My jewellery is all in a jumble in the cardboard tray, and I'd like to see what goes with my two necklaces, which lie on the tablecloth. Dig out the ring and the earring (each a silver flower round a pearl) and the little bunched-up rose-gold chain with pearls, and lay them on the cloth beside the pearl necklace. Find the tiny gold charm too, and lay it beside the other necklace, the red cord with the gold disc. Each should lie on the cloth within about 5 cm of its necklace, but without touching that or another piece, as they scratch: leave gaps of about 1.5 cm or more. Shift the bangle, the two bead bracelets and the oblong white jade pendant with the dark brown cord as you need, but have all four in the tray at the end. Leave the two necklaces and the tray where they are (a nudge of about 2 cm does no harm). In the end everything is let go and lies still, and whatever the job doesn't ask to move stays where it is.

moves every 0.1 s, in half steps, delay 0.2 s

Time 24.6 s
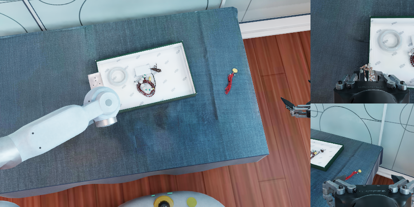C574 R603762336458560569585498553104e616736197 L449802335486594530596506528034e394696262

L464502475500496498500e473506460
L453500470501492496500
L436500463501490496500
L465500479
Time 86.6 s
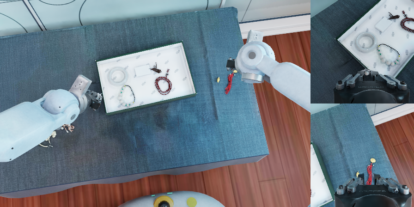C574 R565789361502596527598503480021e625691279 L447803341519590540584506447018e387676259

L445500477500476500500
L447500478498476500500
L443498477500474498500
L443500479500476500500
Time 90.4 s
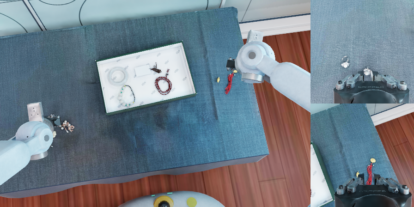C574 R565789361502596527598503480021e625691279 L405817326489590543599505515018e377685240

L502502498500500500508
hold
hold
hold
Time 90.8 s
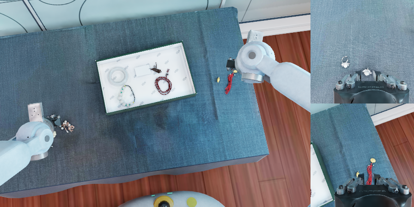C574 R565789361502596527598503480021e625691279 L405817326489589544599505514028e377685239

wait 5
L498482498
L498462498
L488430500
L485408501
L476398499
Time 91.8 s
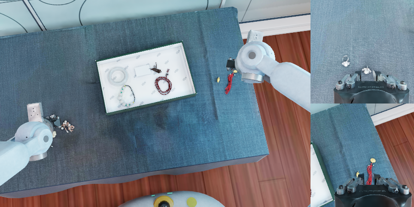C574 R565789361502596527598503480021e625691279 L405813324489590542599505513028e375683237

L467402494e479476420
L465424493e485486432
L472442497
L488468500
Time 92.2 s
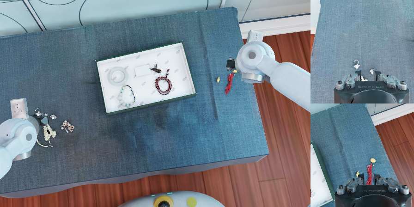C574 R565789361502596527598503480021e625691279 L399795322489590542599505514028e371677225

L493484507
L499494504
L499494504
L497494504
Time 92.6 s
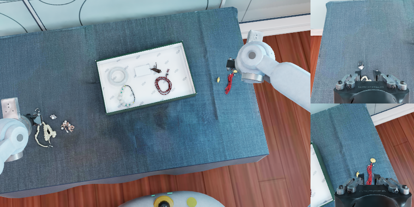C574 R565789361502596527598503480021e625691279 L397790321489590543599505514028e370676219

L497494506
L497494506
L497494506
L497494506
L497494506
L497496504
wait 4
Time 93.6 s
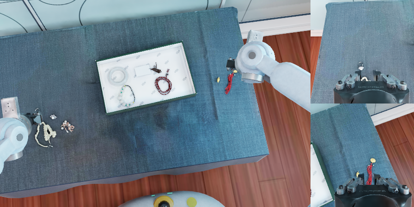C574 R565789361502596527598503480021e625691279 L397789322489590543599505514028e370675219

hold
hold
hold
hold
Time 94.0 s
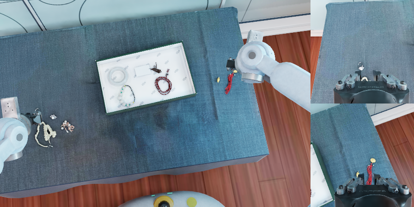C574 R565789361502596527598503480021e625691279 L397789322489590543599505514028e370675219

hold
hold
hold
hold
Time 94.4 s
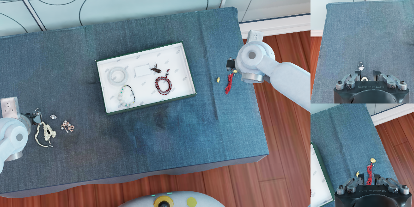C574 R565789361502596527598503480021e625691279 L397789322489590543599505514028e370675219

hold
hold
hold
hold
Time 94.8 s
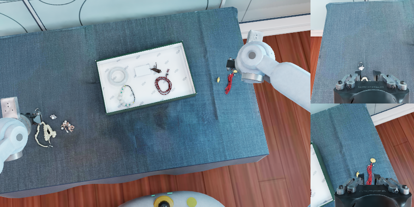C574 R565789361502596527598503480021e625691279 L397789322489590543599505514028e370675219

done
